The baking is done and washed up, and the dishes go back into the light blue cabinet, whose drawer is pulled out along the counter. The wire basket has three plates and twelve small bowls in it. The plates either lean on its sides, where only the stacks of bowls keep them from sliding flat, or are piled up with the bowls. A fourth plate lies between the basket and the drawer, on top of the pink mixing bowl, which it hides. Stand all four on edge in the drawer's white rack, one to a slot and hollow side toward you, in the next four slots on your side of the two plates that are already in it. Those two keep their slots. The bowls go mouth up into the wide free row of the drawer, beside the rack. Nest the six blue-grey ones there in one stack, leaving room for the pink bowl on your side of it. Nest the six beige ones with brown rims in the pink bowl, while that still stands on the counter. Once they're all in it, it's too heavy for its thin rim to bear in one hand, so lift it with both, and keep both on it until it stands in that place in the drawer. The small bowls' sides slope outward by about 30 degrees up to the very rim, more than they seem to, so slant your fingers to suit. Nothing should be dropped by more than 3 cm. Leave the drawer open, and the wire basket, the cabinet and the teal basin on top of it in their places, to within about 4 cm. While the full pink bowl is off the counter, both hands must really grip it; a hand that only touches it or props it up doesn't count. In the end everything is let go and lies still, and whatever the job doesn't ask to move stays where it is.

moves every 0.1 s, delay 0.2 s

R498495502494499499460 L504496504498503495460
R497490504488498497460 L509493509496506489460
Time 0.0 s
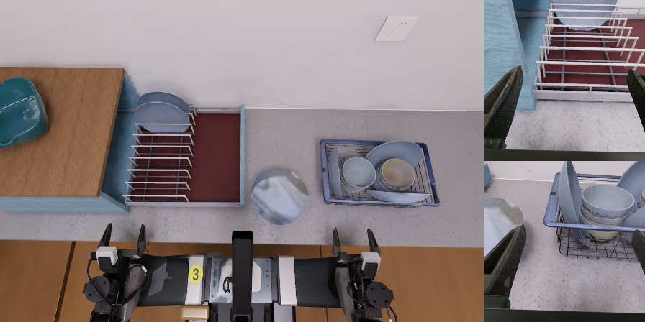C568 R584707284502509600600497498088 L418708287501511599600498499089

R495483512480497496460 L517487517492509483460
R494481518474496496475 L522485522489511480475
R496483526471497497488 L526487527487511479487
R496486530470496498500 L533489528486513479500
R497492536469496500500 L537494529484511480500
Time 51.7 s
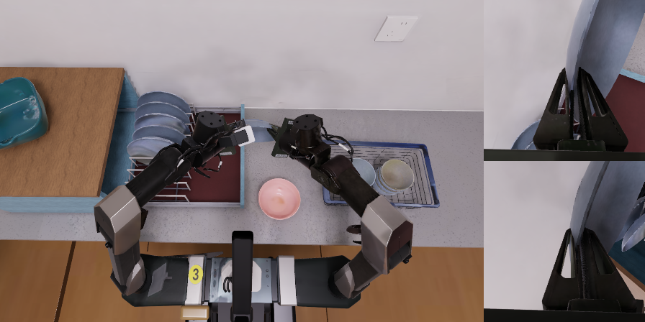C568 R523673350453552571472568432007 L500672351548554569531564429003

R502502502 L502494499
R501503502 L501492499
R501503501 L501492499
R500504500 L501493499
R506497492 L501494499
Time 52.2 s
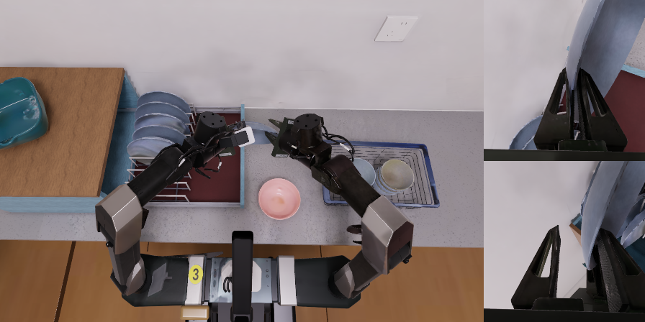C568 R522672350452552571472568432030 L499675351547556569530563429002

R512491483 L500494500
R528490472499502498490 L490496495500500501498
R541493465497504496490 L479499489499499504498
R552513469494508493495 L461501482498498508498
R557529477493510490500 L450503479498497511498
R559542481490511488500 L443503479498496512498
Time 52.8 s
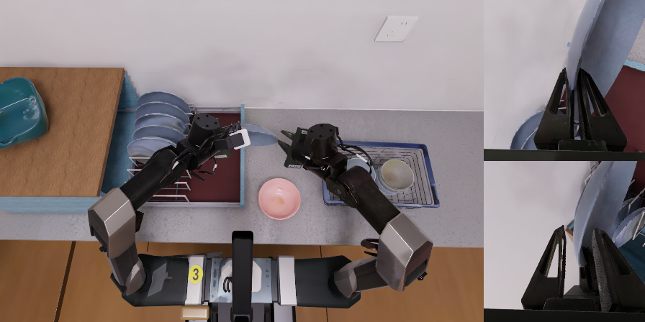C568 R533671340458557571472566430021 L495673348546557568528564428002

R560545482489511488500 L444504480498496512498
R559543482490511488500 L444505483498496513498
R559542482490512489500 L443506484497496514498
R559543482490512489500 L441506488496495515498
R560544482490512488500 L441506492497495515498
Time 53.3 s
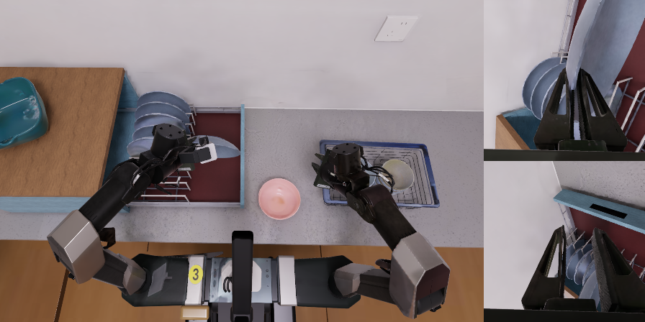C568 R560691331482573565472560425021 L469674339530566569518567428002

R559544482490512488500 L441506498497495515498
R558544482489512489500 L440507500496494516498
R556545484490512490500 L451507503496494513498
R553545486491512490500 L464505505497496510498
R534537493493508494500 L481503504498498506498
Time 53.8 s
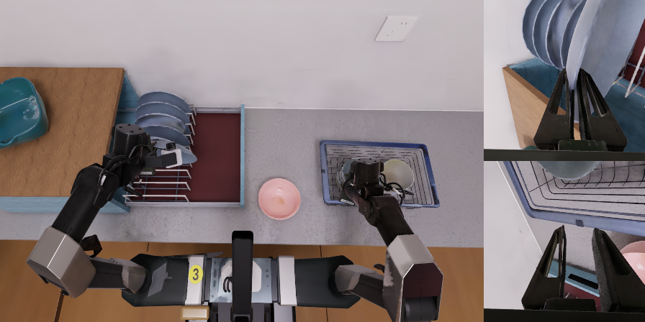C568 R587711323509584554470554421021 L441676337508573568505568427002

R516528500495504499500 L492505502498498502498
R505515502 L499505501
R502508499 L499505500
R500504498 L499505500
R500503498 L499505500
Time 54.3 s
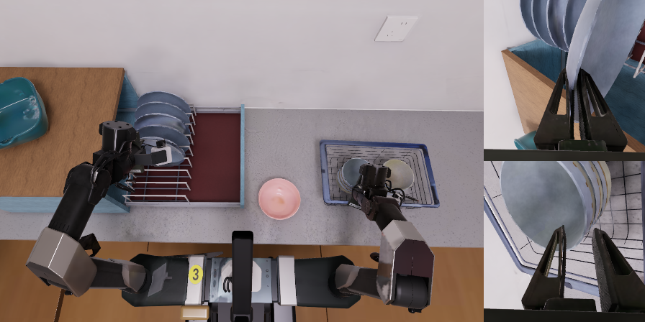C568 R599723321520586547467551421021 L434675338502573568502568426002

R500503498 L499505500
R500502499 L499504500
L499503500
hold
hold
hold
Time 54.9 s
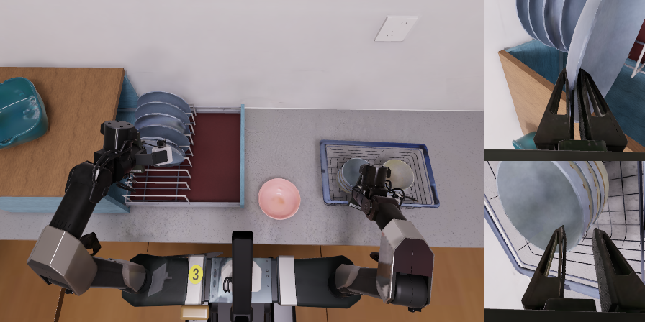C568 R599723321520586546467550420021 L434677338501575567502567425002

hold
R501508502500500498500 L499507500
R502515504 L497515500499499500498
R501514503499499498492 L495526498497498500498
R500508502499499499492 L494532498497498499498
R499502502500500500483 L495536500497499499498
R499500502501500500487 L496537501496500499498
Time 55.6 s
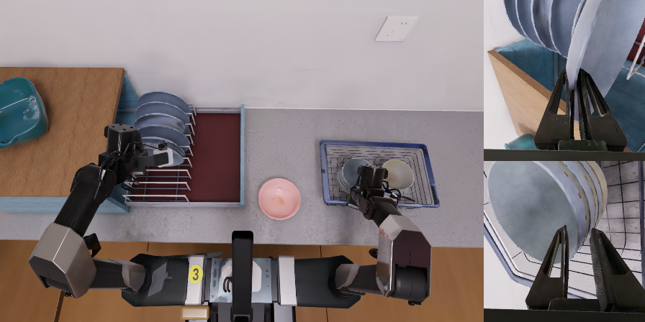C568 R600727322521586546468550420015 L433684339500576565503565424002

R499499501 L498532502497500499498
R499498500 L498529502
R499489500 L499526502
R499480500 L500524500
R499473501 L501515499
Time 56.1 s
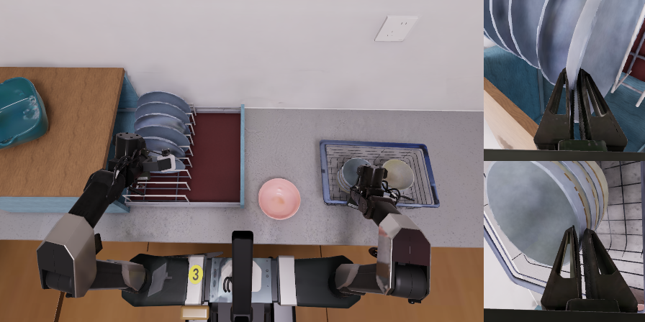C568 R600728322522586545468550420004 L431699340500578563505563422002

R499470503 L501506499
R500472505504499499498
R500475505504499499498
R500480505503500500498
R500482505503500500498 L501500500500501500518
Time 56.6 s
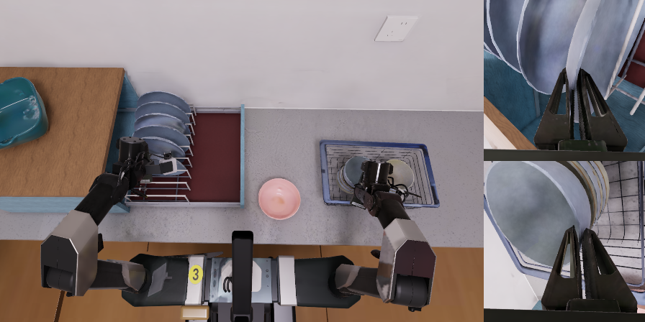C568 R600720321521588543468548418003 L431704340499578562505562422002

R500484504503500500498 L501500500499501500518
R500485503503500499498 L500501499499500500513
R500485503504500499498 L500505497
R500486503504500500498 L500505497
R500487503503500500498 L500504498
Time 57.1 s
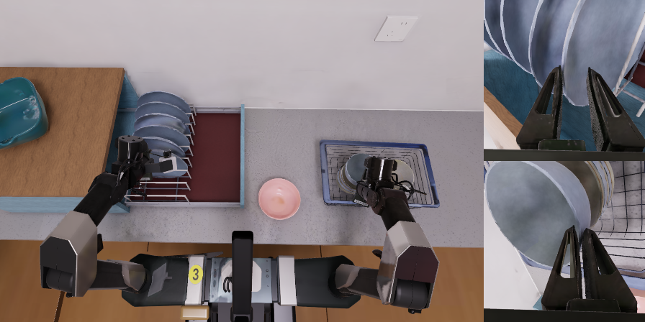C568 R600715321521588543468548418003 L431702341500576564505564424019

R500490503 L500503499
R500492504503500499498 L500502499
R500494503 L500502499
R500494503
R500494503
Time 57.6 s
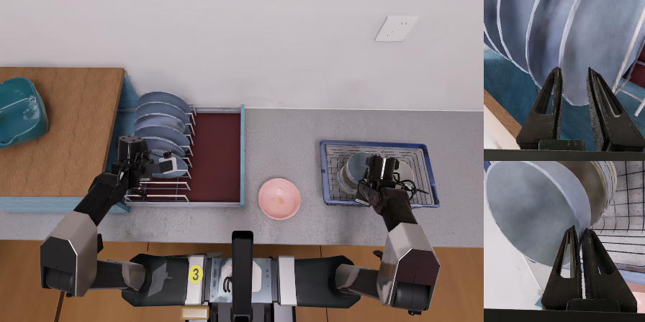C568 R600712321521588543468548418003 L431703341500577564505564423019

R500494503
R500494503
R500496502
R500498501
hold
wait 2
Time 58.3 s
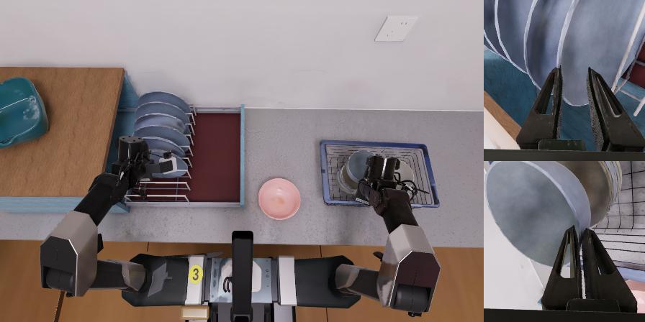C568 R600711322521587545468550419003 L431703341500577563505563423019

R493496512501497501498 L500491493
R486492524501494501498 L500482486
R473491539501490501498 L503472478502496493500
R463493546500487501498 L506466473504491486500
R455496549499486501498 L508475475504489482500
R451499547499486500498 L509483480505488480500
R447504542499486500498 L508490483504487479500
